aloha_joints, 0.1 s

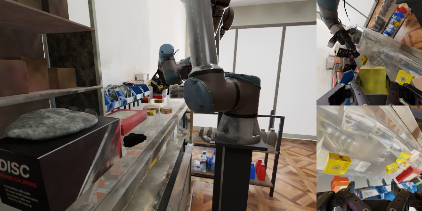R joints 41 -88 136 -123 -44 -81, 462 -344 112, 43 61 -66, -53 77 37, 87. L joints 36 -74 133 -202 -103 -96, 401 -119 174, 27 -76 -59, -46 44 -77, 61. Camera 105 1018 264, 27 -94 -19, -96 -27 0
[0.626, -1.289, 2.327, -3.521, -1.806, -1.672, 0.69, 0.715, -1.529, 2.368, -2.140, -0.762, -1.406, 1.00]

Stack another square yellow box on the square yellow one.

[0.655, -1.081, 2.301, -4.120, -1.878, -1.981, 0.23, 0.797, -1.444, 2.091, -1.504, -0.751, -1.835, 1.00]
